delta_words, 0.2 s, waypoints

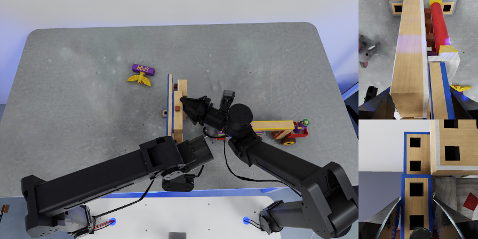R 8 622 334, -87 0 49, 0 100 0, 31. L -15 652 206, 0 87 50, -100 0 1, 47. Camera 847, 0 91 41, 100 0 0

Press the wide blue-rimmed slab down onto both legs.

R right 3 down 1 tipaway 0 close 31 L right 3 up 1 away 1 tipaway 1 close 45
